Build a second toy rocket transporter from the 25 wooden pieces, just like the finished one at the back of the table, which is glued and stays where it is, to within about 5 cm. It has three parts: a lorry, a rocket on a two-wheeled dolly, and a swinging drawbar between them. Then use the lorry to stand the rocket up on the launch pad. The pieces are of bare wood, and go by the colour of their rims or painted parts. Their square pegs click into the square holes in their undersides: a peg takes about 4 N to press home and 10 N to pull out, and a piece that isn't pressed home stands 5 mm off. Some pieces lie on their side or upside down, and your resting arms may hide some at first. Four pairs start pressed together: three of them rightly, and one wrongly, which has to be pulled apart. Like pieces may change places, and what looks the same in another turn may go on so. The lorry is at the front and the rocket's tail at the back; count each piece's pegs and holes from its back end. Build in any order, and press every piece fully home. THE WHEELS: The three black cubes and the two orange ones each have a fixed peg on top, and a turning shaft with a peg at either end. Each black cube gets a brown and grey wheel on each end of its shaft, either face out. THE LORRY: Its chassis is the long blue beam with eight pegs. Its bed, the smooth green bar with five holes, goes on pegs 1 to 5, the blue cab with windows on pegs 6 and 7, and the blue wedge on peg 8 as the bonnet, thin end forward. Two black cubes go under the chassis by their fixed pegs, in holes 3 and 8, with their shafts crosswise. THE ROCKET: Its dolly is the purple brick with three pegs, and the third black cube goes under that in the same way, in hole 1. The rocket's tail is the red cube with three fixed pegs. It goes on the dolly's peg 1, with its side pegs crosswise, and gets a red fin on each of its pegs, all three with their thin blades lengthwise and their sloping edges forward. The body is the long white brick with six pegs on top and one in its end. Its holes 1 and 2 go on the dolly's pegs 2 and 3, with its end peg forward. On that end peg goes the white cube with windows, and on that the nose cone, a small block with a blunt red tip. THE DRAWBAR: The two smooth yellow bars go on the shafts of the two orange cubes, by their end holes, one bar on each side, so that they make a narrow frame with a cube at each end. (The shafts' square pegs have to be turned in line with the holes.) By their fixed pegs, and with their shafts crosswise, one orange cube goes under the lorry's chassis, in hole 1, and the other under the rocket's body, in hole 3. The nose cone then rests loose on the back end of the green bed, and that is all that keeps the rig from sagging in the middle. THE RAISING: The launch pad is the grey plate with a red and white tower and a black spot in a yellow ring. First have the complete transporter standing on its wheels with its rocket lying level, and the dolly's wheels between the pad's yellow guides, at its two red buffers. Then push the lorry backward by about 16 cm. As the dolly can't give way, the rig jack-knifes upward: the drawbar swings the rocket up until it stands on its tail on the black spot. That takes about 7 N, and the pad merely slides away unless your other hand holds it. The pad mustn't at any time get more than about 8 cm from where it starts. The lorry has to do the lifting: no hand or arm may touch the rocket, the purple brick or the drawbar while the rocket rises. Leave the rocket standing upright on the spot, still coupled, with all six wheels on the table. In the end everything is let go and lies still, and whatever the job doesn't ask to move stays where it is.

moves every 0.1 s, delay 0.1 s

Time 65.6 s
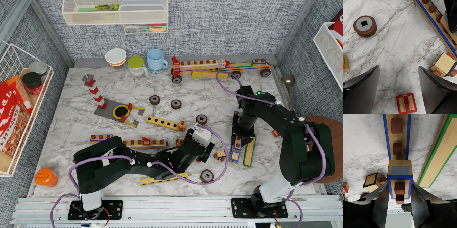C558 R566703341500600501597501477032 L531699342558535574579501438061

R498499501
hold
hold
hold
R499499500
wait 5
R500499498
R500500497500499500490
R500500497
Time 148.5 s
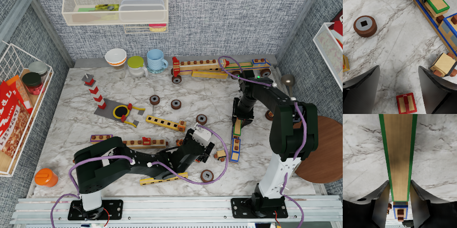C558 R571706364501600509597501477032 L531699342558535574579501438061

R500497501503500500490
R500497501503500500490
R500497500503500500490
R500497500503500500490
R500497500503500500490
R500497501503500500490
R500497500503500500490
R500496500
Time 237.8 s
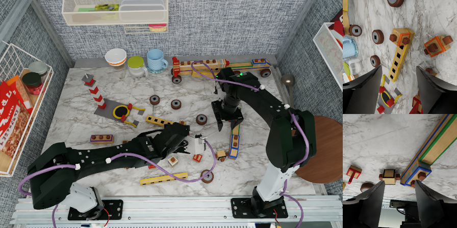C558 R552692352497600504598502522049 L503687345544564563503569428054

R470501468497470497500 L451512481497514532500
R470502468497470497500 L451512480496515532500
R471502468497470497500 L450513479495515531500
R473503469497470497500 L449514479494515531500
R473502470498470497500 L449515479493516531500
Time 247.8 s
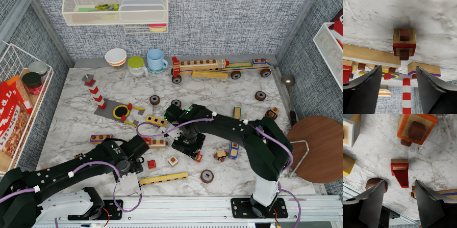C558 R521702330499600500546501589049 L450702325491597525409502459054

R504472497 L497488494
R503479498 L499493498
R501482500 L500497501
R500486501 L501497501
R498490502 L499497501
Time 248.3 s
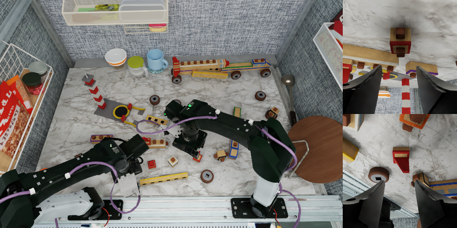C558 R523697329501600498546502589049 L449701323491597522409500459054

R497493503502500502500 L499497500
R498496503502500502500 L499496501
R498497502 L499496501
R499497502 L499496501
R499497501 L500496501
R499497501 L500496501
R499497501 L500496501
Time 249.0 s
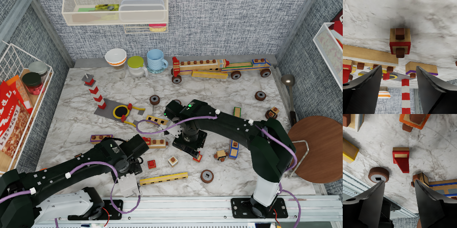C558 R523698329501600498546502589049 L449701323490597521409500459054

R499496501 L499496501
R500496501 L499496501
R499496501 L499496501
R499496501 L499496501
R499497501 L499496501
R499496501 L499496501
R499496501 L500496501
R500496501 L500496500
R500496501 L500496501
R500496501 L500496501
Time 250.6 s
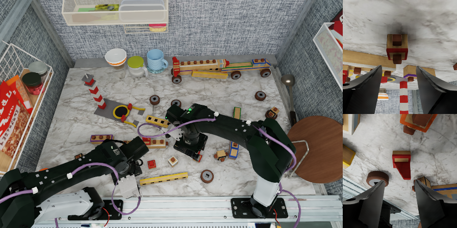C558 R524703328501600498546502589049 L448704322490597521409499458054

R495521505 L502511506
R496520503 L501510506
R497515503 L501507505
R497513503 L500506505
R498512503 L500506504
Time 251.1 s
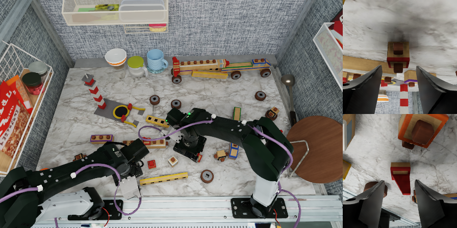C558 R523708329500600499546501589049 L449707322491597522409501458054

R499513501 L499507504
R500514500 L499508503
R499514500 L499508504
R499511501 L498506504
R499508501 L499503504
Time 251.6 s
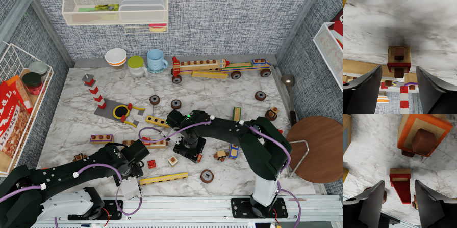C558 R523712329499600499546501589049 L449709322491597522409501458054

R499505501 L499502504
R499504501 L498501503
R500504500 L498502503
R500504500 L498502503
R500504500 L498502503
R500504500 L497502503
R500504500 L497502503
R500504500 L497502502
R500502500 L497502502
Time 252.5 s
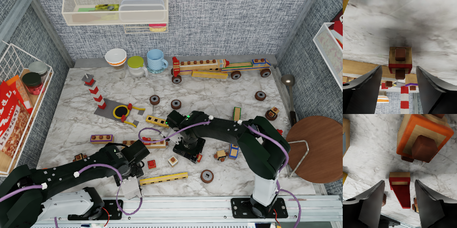C558 R523713329500600499546501589049 L449709323492597523409502458054

L497502502501502502500
L497501503
L498501503
L498501503
L498501503
R499499501500500500460 L498501503501502502460
R499499500500500500460 L498501503501502502460
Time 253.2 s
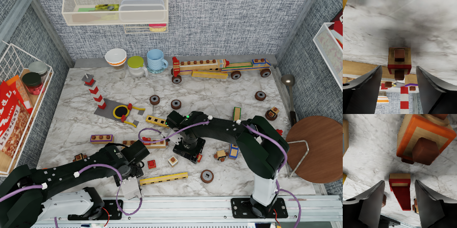C558 R523713329500600499546501589044 L449710322491597522409502458048

R499499501500500500462 L498501503501502502460
R500500500500500500470 L498501503501502502469
R500499501500501500470 L498501503501502502469
R499499501500500500470 L498501503501502502469
R500488500 L498501502
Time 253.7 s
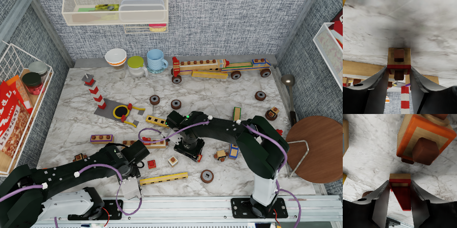C558 R523713329500600499546501589031 L449710323491597523409501459031

R500476500 L498501502
R510465503503506503490 L498501501
R518456507506512506490 L498501501
R519460507506512506490 L498501501
R528463507507516507490 L498501501
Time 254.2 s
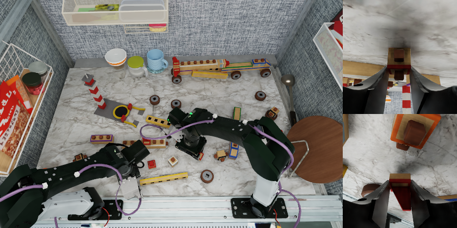C558 R525705331495600503552500586031 L449710323491597523408501460031

R534471503506518506490 L498501501
R530482499504515504490 L498501501
R531477503506517505490 L498501501
R530475506508518506490
R524480504507515505490
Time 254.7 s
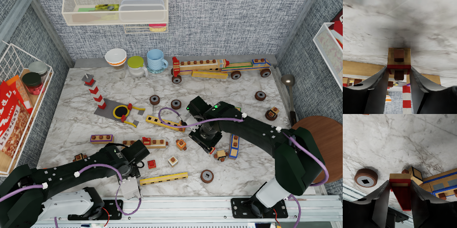C558 R536697333490599510567499575031 L449710323491597523408501460031

R529477506508518506490
R531476506509519506490
R526482504507515504490
R530479506509517504490
R531478506510518504490
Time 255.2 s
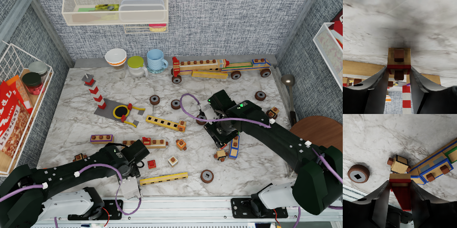C558 R546690336486597521580498560031 L449710323491597523408501460031

R527483504508515503490
R531479506509517504490
R532477507510518504490
R527483504507515503490
R531480505509517503490
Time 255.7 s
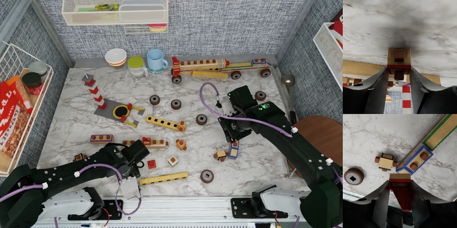C558 R556683338486593534590498543031 L449710323491597523408501460031

R532479505510518503490
R526483504508515502490
R531480505510517502490
R531478507510517502490
R526481506509514502490
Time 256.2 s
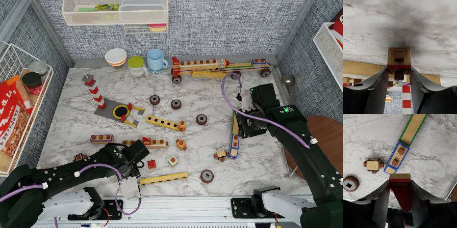C558 R567677340491589545597498524031 L449710323491597523408501460031

R530477508511517502490
R531472510513517502490
R525475510512514502490
R526472512514515501490
R523469514515513501490
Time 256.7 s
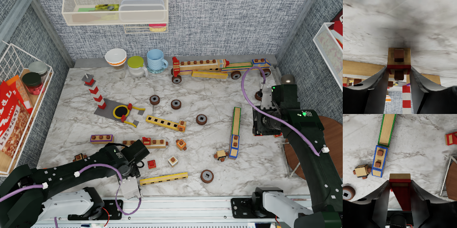C558 R579673341499586552600499503031 L449710323491597523408501460031

R524467516516513501490
R526465518516514500490
R516470516514509500490
R508475515512505500490
R504479512511503499490
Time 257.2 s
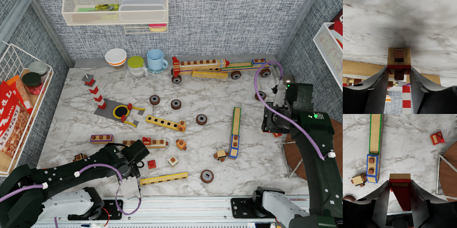C558 R586669342506582557599500490031 L449710323491597523408501460031

R503480511510502499490
R503480511510502499490 L501486499500498499490
R503481511509502499490 L502471499500497498490
R503481511509502499490 L514462503502492493490
R503481511509502499490 L528454508505487486490
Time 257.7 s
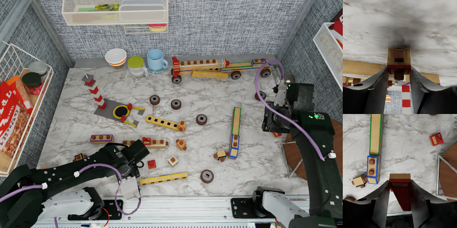C558 R586669343506581558599500489031 L449708323490597523409500459032

R503481511509502499490 L527464507505488486490
R503481511509502499490 L530471505504486484490
R503481511509502499490 L533476504503485483490
R503482510508501499490 L542474507503483479490
R503487507507501499490 L550473510505482475490
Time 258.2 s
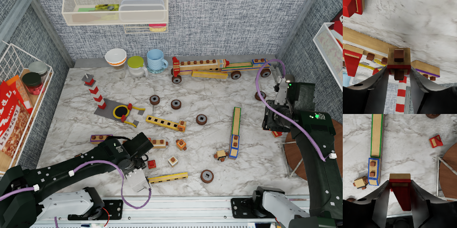C558 R586667344506579561599501489032 L456699327497596529416514447032

R502493504504501499490 L553475512505481472490
R502499501 L555476513505481471490
L557477513504481469490
L560477514503481468490
L549479509502487473490
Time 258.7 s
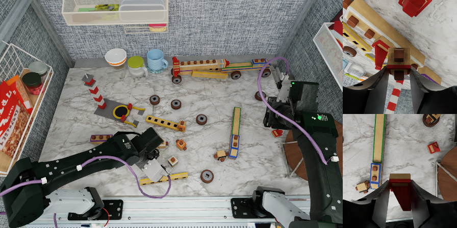C558 R586664345507576565599501488032 L468695332509593537435533432032

L549479508501488473490
L547479507501490474490
R501502499 L548479507501491475490
R501502499 L543480506501494478490
R501502499 L541479505501495479490
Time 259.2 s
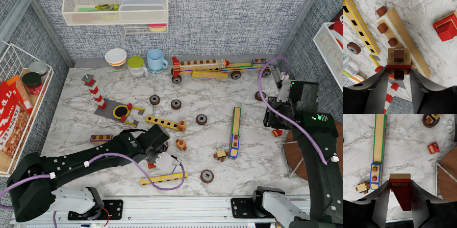C558 R586663346507576565599501488032 L476694336519589541453545424032

R501502499 L539479504501496480490
R501502499 L538479504501497481490
R500502499 L538479503501497481490
R500502499 L537478503501498481490
R500502499 L538478503501498482490
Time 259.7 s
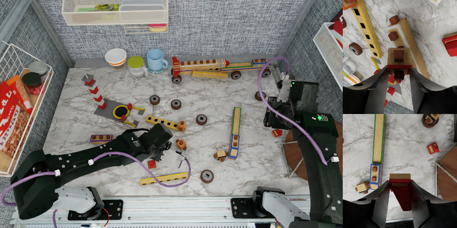C558 R586663346507576565599501488032 L481695337525587544463550422032

R500502499 L538478503500498482490
R500502499 L535478502500499483490
R500502499 L532478501500500485490
R500502499 L529477500501501486490
R500502499 L528478499501502487490
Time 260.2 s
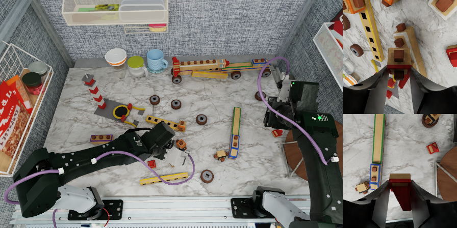C558 R586663346508576565599501488032 L484695338528585545469552420032

R500502499 L527478499501502488490
R500502499 L527478499501503488490
R500502499 L526478499501503488490
R500502499 L526479499501503488490
R500502499 L526479499501503488490
R500502499 L526479499501503489490
L525479499501503489490
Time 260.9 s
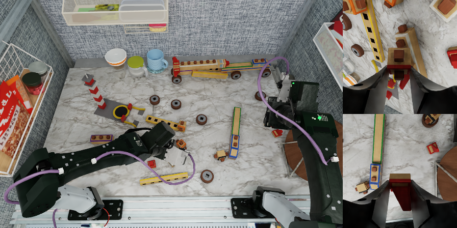C558 R586664346508576565599501488032 L484694339529584545470553420032

L525479499501503489490
L525479499501503489490
L525479499501503489490
L525479499501503489490
L523480499501502490490
L517485499500501492490
L508492499500500495490
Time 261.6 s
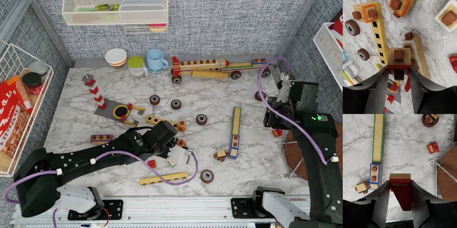C558 R586664345508576565599501488032 L489691339535582545472555421032

L502496499
L501497499
L501497499
L501497500
L501497500
L501497500
L501497500
L500497499
L500497500
L500497500
L500497500
L512497504500496492490
L524496508499492485490
L535496512498489479490
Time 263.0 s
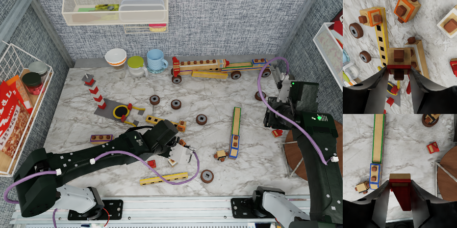C558 R586664345508576565599501488032 L492689339538580545476556421032

L542498514497488476490
L545499515496487474490
L547497515495487473490
L548495515495488472490
L549494516495489471490
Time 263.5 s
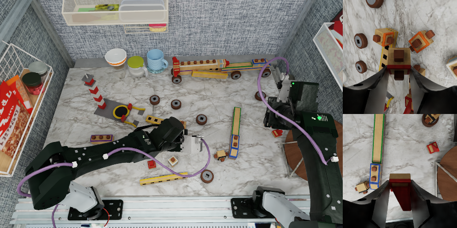C558 R586664345508576565599501488032 L504691343551571549502555417032

L549494515494490470490
L549495515494490470490
L550495516493491469490
L550496517493491469490
L549497517493493469490
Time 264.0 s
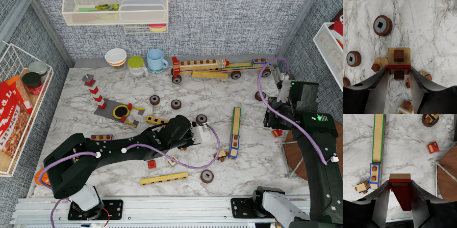C558 R586664345508576565599501488032 L519693348564558551529544415032

L548497517492493469490
L546498517493494470490
L544497516493495471490
L540497515494497473490
L536498514494497475490
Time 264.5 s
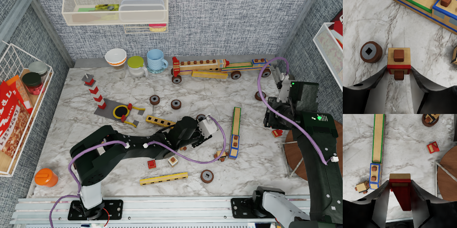C558 R586664345508576565599501488032 L534698352575543551545523414032

L532497513495498477490
L528498513495498479490
L523499512496499482490
L520500512497499484490
L513504511499499488490
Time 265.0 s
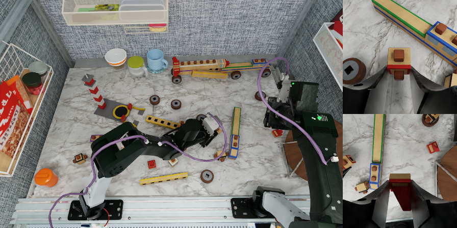C558 R586664345508576565599501488032 L545702355581531549550506414032

L508508511500498491490
L503505509501498494490
L501500509501499495490
L500495509502499496490
L500494509502499496490
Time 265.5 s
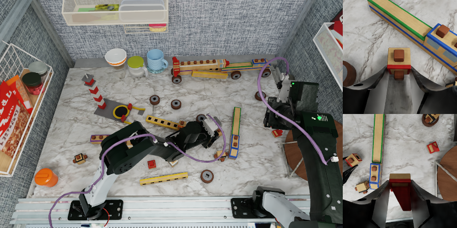C558 R586664345508576565599501488032 L548706355583527549551500414032

R491505503496504506490 L499495508502499497490
R482511506492508512490 L499497508501499498490
R474515509488512516490 L498498508
R469513511487514518490 L498498508
R467507512489516517490 L498498508
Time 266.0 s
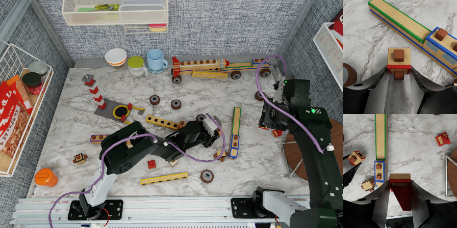C558 R583670346504583555598508480032 L548705355584525549551500414032

R467504513490518516490 L498498508
R466505512489520515490 L498498507
R466506512487521514490 L498498507
R467507511486522513490 L499498507
R468508511486522511490 L499499506
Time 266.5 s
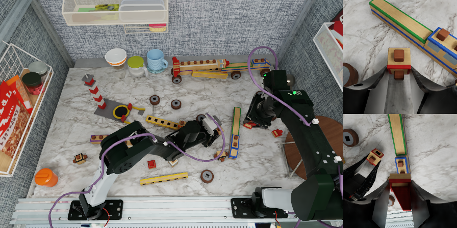C558 R571676350498592539589519459032 L548705356583525549551500414032

R468508510485523510490 L500499505
R467508509485523508490 L499500505
R466508509484524506490 L499500505
R466509508484524505490 L499500505
R467509507484524503490 L499500505
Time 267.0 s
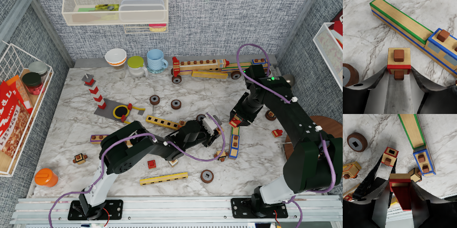C558 R560682355496598521574517435032 L548705356583525549551500414032

R470509506484523501490 L499500504
R476505503488519500490 L499500504
R482505501490515499490 L499500503
R488505499492512499490
R490505500493510499490
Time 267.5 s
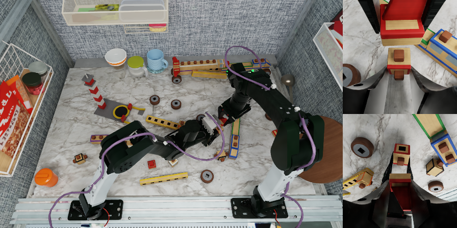C558 R551687358498600507558507419032 L548705357583524550551500414032

R491505500494508499490
R493505499496505499490
R495503498497503499490
R497504499
R498506498
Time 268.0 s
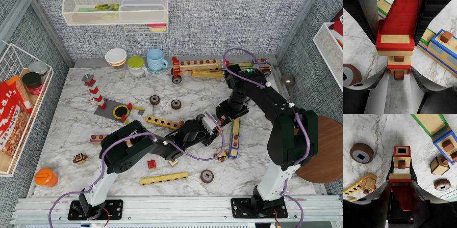C558 R550690359499600503551503414032 L548704357583524550551500414032

R499507498
R499507497
R499506496
R499505496
R499505495497500499490
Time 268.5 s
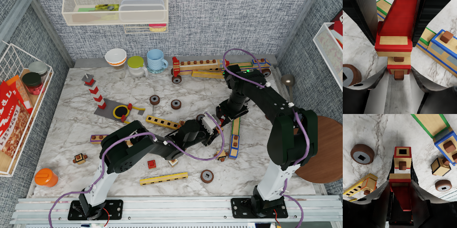C558 R550691359499600503551503414032 L548705357583524550551500414032

R499505496497500499490
R499505495497500499490
R499504495497500499490
R499504495497500499490
R499504495497500499490
R499504495497500499490
R499504495497500499490
R499504496
R499503496
R499502496
R499500497
R499500498
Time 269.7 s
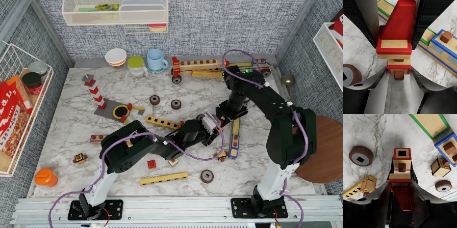C558 R549692359499600501550502414032 L548705357583524550551500414032

R499499498
R499499498
R499499498
R499499498
R499499498
R499499498
R499499498
R499499498
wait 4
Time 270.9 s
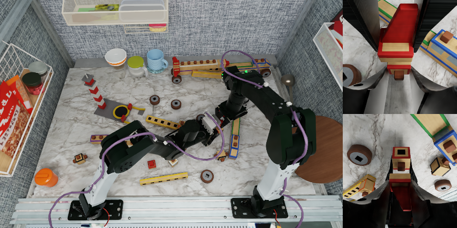C558 R549692358499600501551501414032 L548705357583524550551500414032

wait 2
R501502501 L500503500
R501505501 L500506500500499500490
R501505500 L500506500
R501507500500500499490 L500508500
R501508501 L500507500
R500508502 L500506500
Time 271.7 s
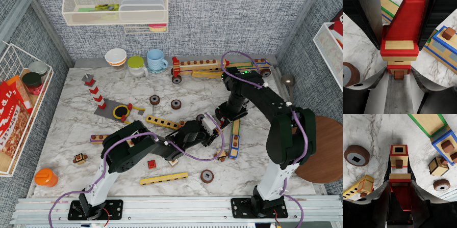C558 R549693357499600499550500414032 L547707357583524550551500414032

R500510502 L500506500
R500508503 L500504500
R500507503 L500502500
R500506503 L500502500
R500505503 L499502500
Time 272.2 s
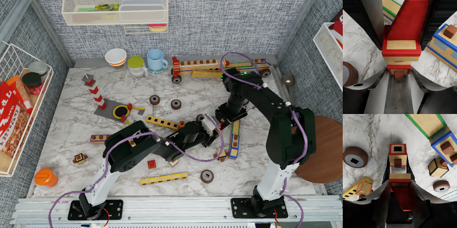C558 R549694357500600499550499414032 L548708358583523550551500414032

R500505503 L499502499
R500505503 L499502499
R500505503 L499502499
R500505503 L499502499
R500504503 L499502499
R500505503 L500502499
R500504502 L500502499
R500504502 L499502499
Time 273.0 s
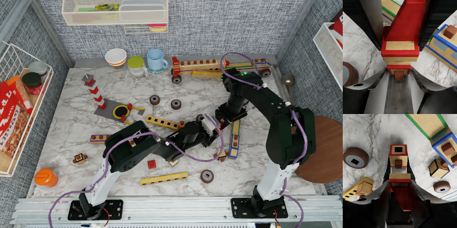C558 R549694357500600499550500414032 L548708358583523550551500414032

R500503502 L499502499
R500503502 L499502499
R500503502 L499502499
R500503502 L499502500
R500503502 L499502499
R500503501 L499502499
R500502501 L499502500
L499502500
L499502500
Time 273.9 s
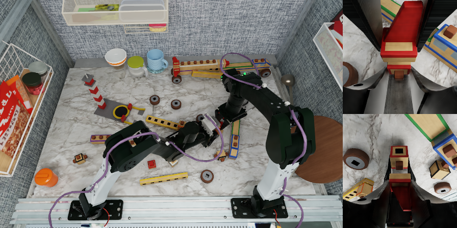C558 R549695358500600500550500414032 L548708358583523550552500414032

L499502500
R501503502501500500490 L499502500
R502506503503500500490 L499502500
R502506503 L499502500
R502505503 L499502500
R501502505503501500490 L499502500
R501503504 L499502499
R502504502 L499502499
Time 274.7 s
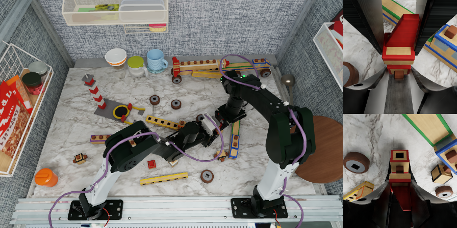C558 R550698358500600501550501414032 L548708358583523551552500415032

R501502501 L499502499
L499502499
R501499502 L499502499
R501499501 L499502499
R501498501 L499502500
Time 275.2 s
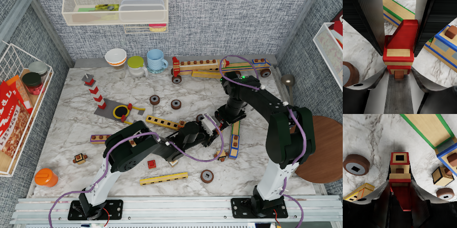C558 R550699358501600502550501413032 L548708358583523551552500415032

L499502499
R501498500 L499502500
R501499500 L499502499
L499502499
R501498500 L499502499
R501498500 L499502499
R501498500 L499502499
R501498500 L499502499
R502498501 L499502499
R502498502501499500490 L499502499
R502498502 L499502499
R502498502 L499502499
R501498502 L499502500
R502498502 L499502500
R501498502
R501498502 L500502499
R501498501 L499502499
R501498502 L499502499
R501498502 L499502499
R501498502 L500502499
R501498502 L499502499
R501498502
R501498502
R501498501
R500498501
R500498501
R500498501
R500498501
R500498501
R500498502
R500498502
R500498502
R500498502
R500498502
R500498502
R500498502
R500498502
R500498502
R500498501
hold
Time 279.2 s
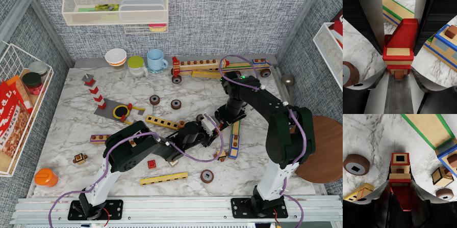C558 R550699359501600502551502414032 L548708358583523551552500415032

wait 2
R501504499498500500490
R501509499497500499490
R501511498496500499490
R501512498495500499490
R502515497496500498490
R503516497497500498490
R505518497497501497490
